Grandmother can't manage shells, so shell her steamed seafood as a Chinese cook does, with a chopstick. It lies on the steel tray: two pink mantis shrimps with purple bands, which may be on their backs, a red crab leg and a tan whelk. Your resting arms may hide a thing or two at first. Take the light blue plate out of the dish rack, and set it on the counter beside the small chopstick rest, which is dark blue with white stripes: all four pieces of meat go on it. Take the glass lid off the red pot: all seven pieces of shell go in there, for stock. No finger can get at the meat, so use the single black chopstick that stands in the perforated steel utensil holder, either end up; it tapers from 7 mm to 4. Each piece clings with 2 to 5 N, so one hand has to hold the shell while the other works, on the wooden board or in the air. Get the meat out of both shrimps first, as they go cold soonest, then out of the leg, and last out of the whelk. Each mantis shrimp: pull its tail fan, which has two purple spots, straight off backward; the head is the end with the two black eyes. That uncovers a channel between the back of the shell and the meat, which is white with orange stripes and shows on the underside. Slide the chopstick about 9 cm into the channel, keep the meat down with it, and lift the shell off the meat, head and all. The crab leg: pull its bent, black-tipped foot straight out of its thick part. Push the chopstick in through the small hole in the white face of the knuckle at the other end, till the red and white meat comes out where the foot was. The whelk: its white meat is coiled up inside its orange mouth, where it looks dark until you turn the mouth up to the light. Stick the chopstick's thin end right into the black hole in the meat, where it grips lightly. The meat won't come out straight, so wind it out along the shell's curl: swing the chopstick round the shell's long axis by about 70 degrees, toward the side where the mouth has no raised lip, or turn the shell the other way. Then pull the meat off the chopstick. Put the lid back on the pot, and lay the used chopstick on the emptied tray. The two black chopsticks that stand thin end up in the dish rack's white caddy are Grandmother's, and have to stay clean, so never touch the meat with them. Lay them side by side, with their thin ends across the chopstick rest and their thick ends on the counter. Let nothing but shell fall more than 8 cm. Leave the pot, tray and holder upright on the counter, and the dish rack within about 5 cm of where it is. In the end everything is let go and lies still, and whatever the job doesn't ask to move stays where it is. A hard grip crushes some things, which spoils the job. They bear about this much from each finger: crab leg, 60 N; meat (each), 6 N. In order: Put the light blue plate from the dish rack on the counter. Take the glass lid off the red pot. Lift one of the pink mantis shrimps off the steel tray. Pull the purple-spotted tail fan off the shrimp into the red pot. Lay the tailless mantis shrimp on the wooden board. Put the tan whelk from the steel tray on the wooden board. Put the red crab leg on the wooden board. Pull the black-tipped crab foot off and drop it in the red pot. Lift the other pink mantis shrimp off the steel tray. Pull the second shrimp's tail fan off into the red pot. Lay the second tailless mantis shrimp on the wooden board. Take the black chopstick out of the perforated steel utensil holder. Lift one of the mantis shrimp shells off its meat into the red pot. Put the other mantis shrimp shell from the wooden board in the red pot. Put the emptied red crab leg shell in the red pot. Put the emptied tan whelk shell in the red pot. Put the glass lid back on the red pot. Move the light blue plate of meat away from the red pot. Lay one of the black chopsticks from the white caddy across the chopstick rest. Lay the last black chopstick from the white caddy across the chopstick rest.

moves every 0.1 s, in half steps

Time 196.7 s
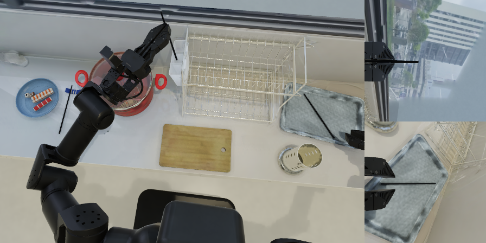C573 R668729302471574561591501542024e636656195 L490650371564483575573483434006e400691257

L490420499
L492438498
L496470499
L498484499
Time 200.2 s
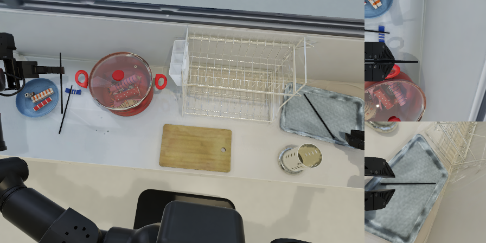C573 R668729302471574561591501542024e636656195 L382706361532584544595472486006e384654259

L442616479472492523496
L462624474471498527496
L474628469471500529496
L493616469473506528496
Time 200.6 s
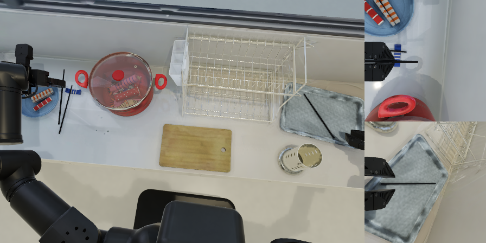C573 R668729302471574561591501542024e636656195 L375730356514595527599488491006e390658266

L499604466476508526496
L503578474482508520496
L505560476487506515496
L500532485493504508496
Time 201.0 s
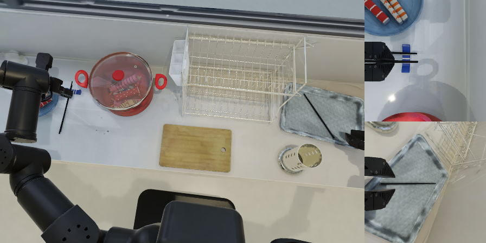C573 R668729302471574561591501542024e636656195 L375743351502599516599500488006e393662268

L504514495
L502504501
hold
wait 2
L500514500
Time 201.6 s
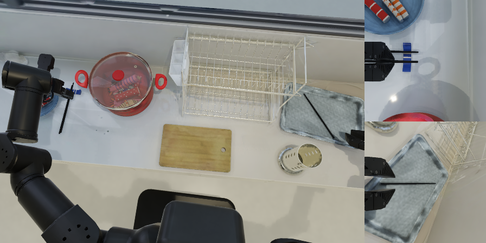C573 R668729302471574561591501542024e636656195 L375745351502599515599500487006e394663269

L502524501
L502530499
L500528500
L500524500
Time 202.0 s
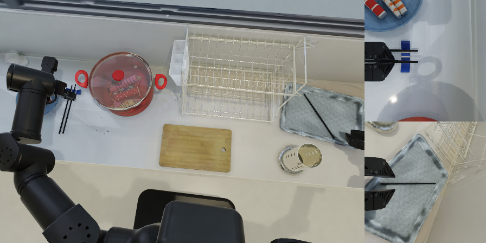C573 R668729302471574561591501542024e636656195 L375750351502599515599500486006e395665269

L501522498
L501512498500500500514
L501504498500500500509
L499500502500500500506
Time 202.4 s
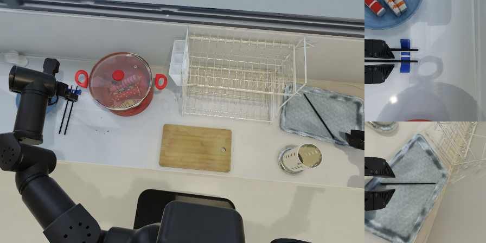C573 R668729302471574561591501542024e636656195 L376752351502599515599500486013e395666269

hold
hold
hold
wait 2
L500484500
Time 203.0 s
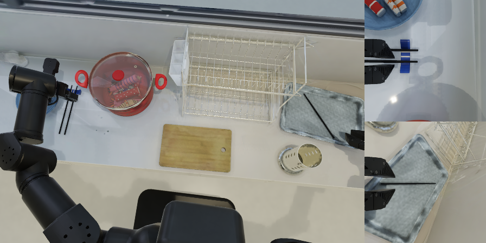C573 R668729302471574561591501542024e636656195 L376751351502599515599500486013e395665269

L500470500
L497446495504498499500
L496434491509498498500
L493426481517500499500
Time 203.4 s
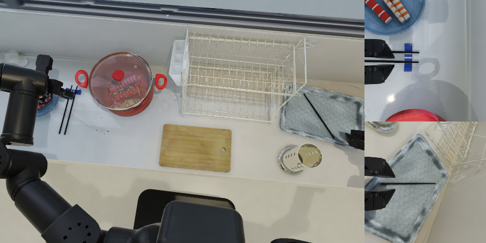C573 R668729302471574561591501542024e636656195 L376741350503598519599500487013e389662263

L497430474521502498500
L491432468523502499500
L493436467524502497500
L490450470519500499500
